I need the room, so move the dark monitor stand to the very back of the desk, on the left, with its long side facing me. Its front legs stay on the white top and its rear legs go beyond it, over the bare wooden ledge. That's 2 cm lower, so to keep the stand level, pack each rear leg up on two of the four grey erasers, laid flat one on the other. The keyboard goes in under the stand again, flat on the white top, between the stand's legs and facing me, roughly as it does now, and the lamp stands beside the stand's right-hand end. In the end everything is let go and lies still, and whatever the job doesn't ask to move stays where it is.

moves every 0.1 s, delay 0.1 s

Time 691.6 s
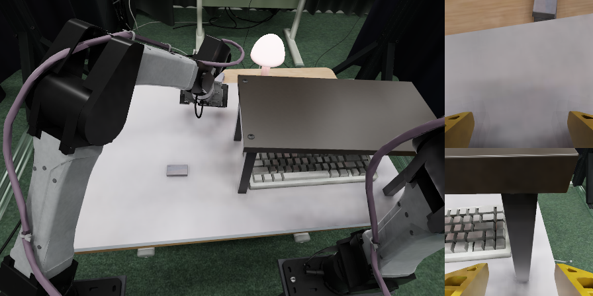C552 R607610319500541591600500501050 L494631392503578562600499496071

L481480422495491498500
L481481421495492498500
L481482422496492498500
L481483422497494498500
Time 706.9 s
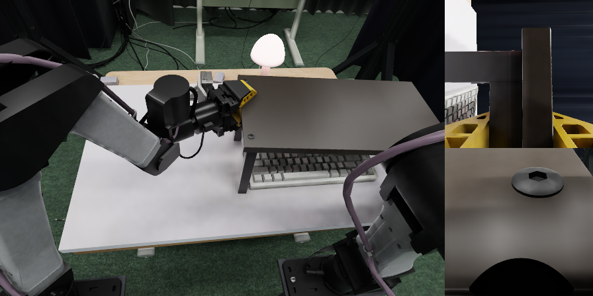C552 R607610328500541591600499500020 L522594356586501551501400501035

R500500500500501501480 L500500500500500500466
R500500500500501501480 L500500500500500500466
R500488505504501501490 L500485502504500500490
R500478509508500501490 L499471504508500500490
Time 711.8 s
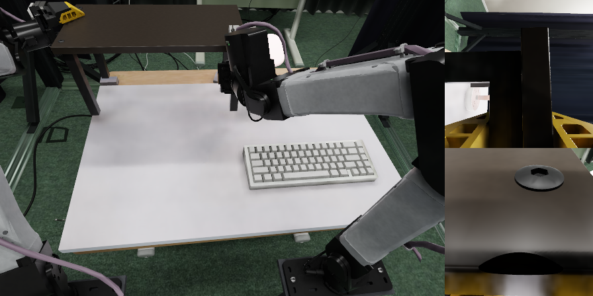C552 R512597384493543590599497509020 L425584405580501560498400504035

R496485504503499503490 L496476492505501502490
R495485504503499504490 L497477491505501502490
R494485504503499503490 L499477491505501502490
R494485504503499503490 L499477491504501502490
R494485504503499503490 L499477491504501502490
R494485504503499503490 L499477491505501502490
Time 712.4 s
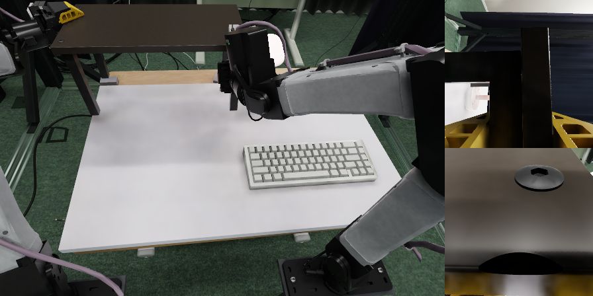C552 R512597384493543590599496510020 L424584405580501560498400504035

R494485504504499503490 L499477492505501502490
R494485504504499504490 L499477492505501502490
R495486504503499503490 L499477492505501502490
R495487504503499503490 L500478492504501502490
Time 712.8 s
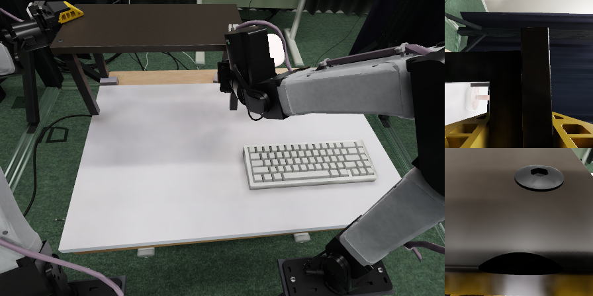C552 R512597384492542590599496510020 L424583405580501560498400504035

R496489503503500503490 L501482493504501502490
R499495501501500503490 L504489494503502502490
L506498497
R503502498 L507502498
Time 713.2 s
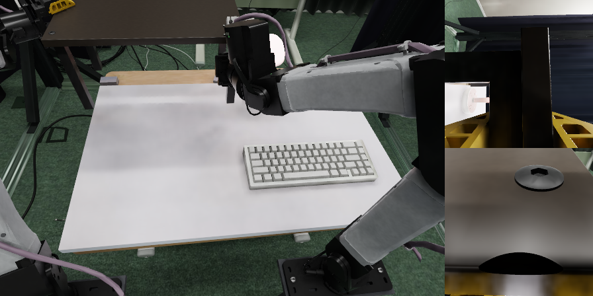C552 R510593385490539592599498512020 L422578404579500561500400500035

R503502498 L507503498
R502502498 L507502498
R502502499 L507502498
R502501499 L506502498
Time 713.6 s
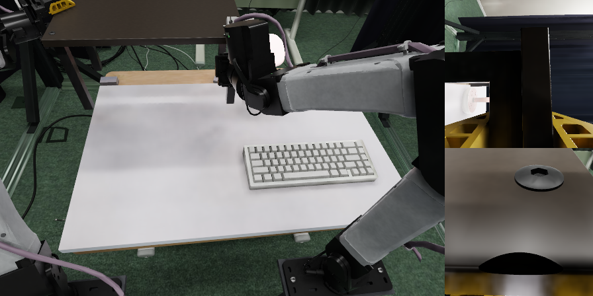C552 R510593385490539591599498512020 L422578404579500561500400500035

R502501499 L504501498
R502501499 L504501498
R502501499 L503501498
R502501499 L503501498
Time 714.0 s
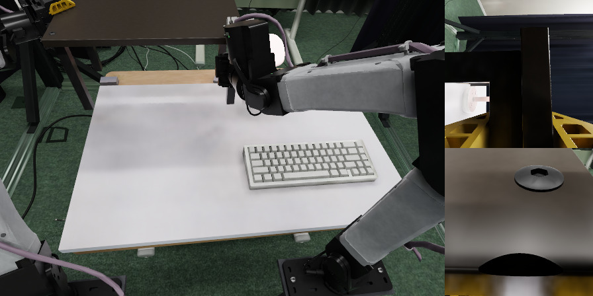C552 R510593385490540591599498512020 L422578404579500561500400501035

L503501499
L503501499
L502501499
R502504504 L501505504
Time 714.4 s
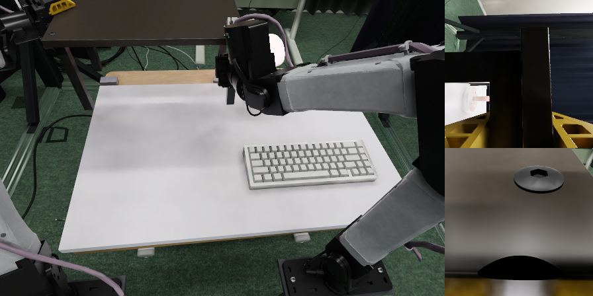C552 R510594385490540591599498512020 L422578404579500561500400500035

R503508508 L499508509
R503516516 L499516517
R502524524 L498524525
R501534523 L497538527
R501541520496502498490 L496551526495500498490
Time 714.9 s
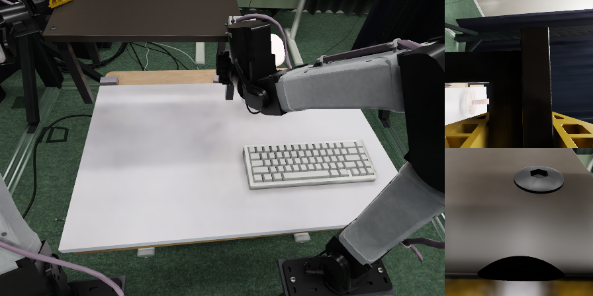C552 R510594389489536592599500512020 L423576406580499560502400496035

R500540514496501498490 L495553520495500497490
R500535511498501498490 L495547515496499498490
R502529508498501499490 L497542512496499498490
R502527505497502499490 L498542511495500498490
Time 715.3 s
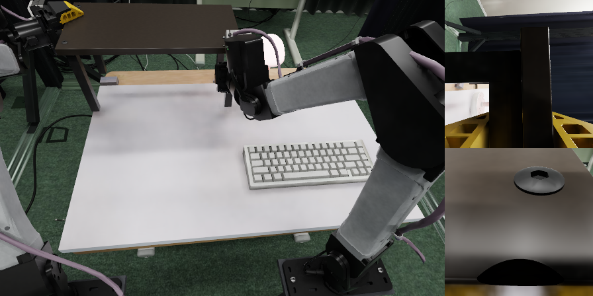C552 R510604393489539591599500512020 L422586410580500560501400498035

R503527503497502498490 L498545510495500498490
R503528502497502499490 L498548510495500498490
R503524502498502499490 L499541508496500499490
R503518501 L499535508496500499490
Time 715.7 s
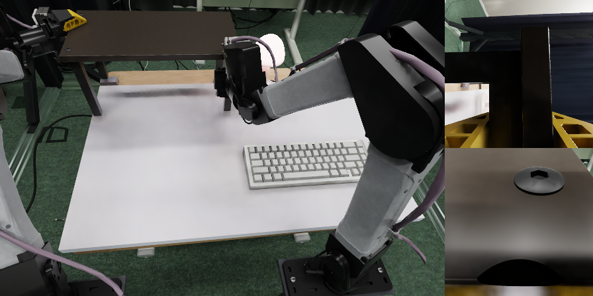C552 R510609393489540591599499512020 L422592411580500560501400499035

R503510501 L499525507497500499490
R503506501 L499519507497500499490
R503505501 L499519507497500499490
R503505502 L499519507497500499490
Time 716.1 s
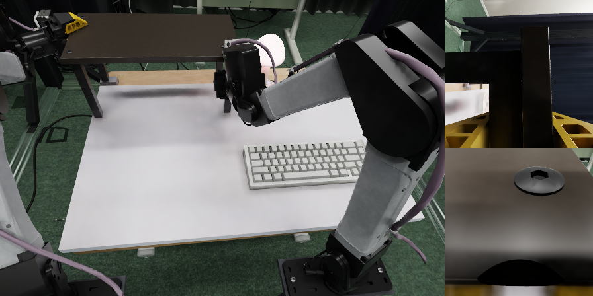C552 R510610393489541591599500512020 L422593411580500560501400500035

R503505502 L499519507497500499490
R503505502 L499518507497500499490
R503504502 L499519506497499499490
R503504502 L499519506497499499490
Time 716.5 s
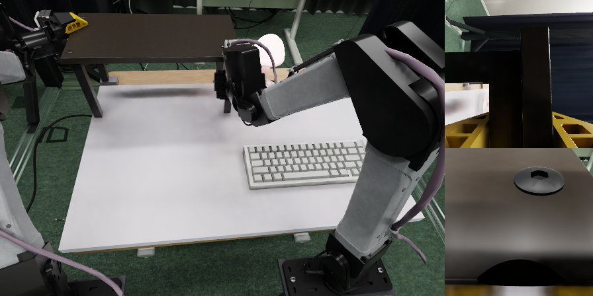C552 R510610393489541591599500512020 L422593411580501560501400500035

R502504502 L498519506497499499490
R502504502 L498518505497499499490
R502504502 L497517504497499499490
R501504502 L497517503497498499490
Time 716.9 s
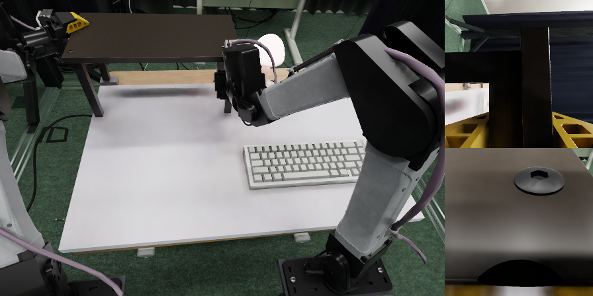C552 R510610393490541591599499511020 L422593412581501559501400500035

R501504501 L497516503497498499490
R501504501 L497515502498497499490
R501504501 L497514502498497499490
R501504501 L497513503497497499490
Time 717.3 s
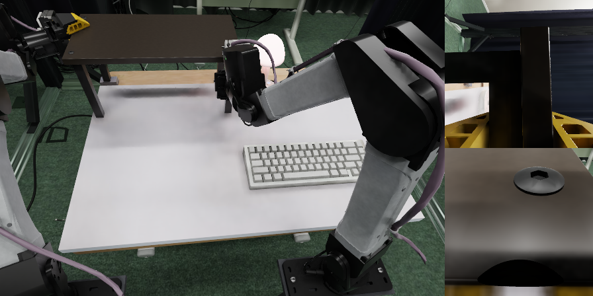C552 R510610393490541591599499511020 L422594412582500558501400500035

R501504501 L498512503498497499490
R501504501 L498511503498497499490
R501503501 L498511503498497499490
R501503501 L498511503498497499490
R501503501 L498511503498497499490
R501503501499500500529 L498510502498498499540
R501503501499500500529 L498510502498498499540
R501505500499500498521 L498510502497498499540
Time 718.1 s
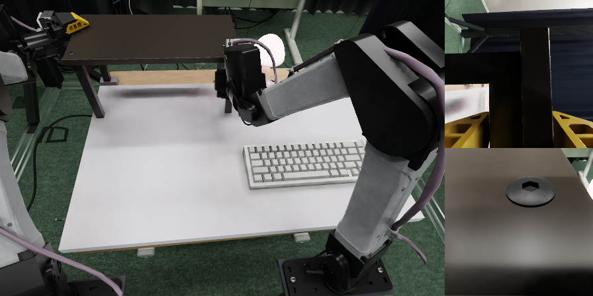C552 R510608394490539592599504509037 L422595412582500558501400499057

R498513493497497491500 L499505501497498498521
R497514493497496490500 L499500501497498498516
R500513494497497490500 L499499500497499498506
R500512494497497491500
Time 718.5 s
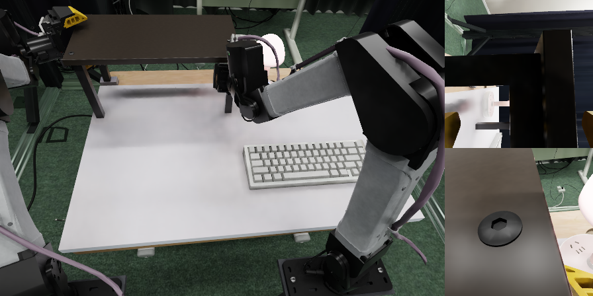C552 R511608395490538592599507508048 L422597412581501559501400500093

R499510495498497492500
R499508496499498494500
R500508497499499496500 L500498500
R502507497498500497500 L500497500
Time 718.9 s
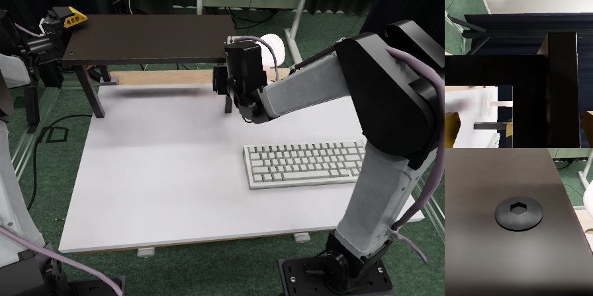C552 R511609395490540591599502510048 L422597412581501559500400502093

R502506498 L500497500
R502503499 L500497500
R501502499 L500497500
L500497500
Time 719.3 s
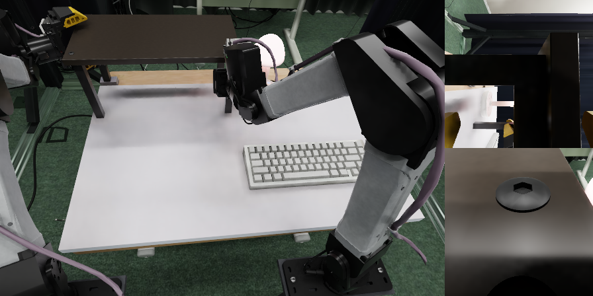C552 R511610394491541591599500511048 L422598412581501559499400503093

L500497500
L500497500
L500497500
L500497500
L500497500
L500497500
L500497500
L500498500
L500498500
L500498500
L500498500
L500498500
L500498500
L500498500
L500498500
L500498500
L500498500
L500498500
hold
R500496494 L493494495
R501493488 L487491490
R503488473 L474488480
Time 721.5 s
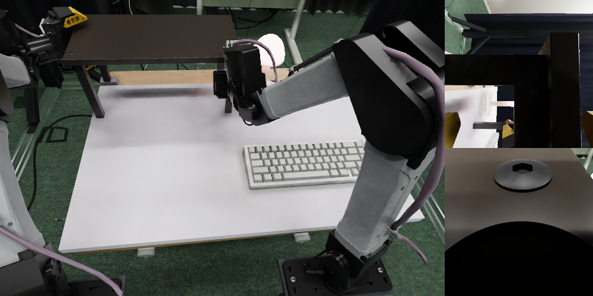C552 R511612393491543590599499511048 L422597412581501559499400503093

R505477463503501502500 L462486471
R522475462498502505500 L457489463501497501500
R539482466491504507500 L462494460500496502500
R557492474483508510512 L483498460502491505500
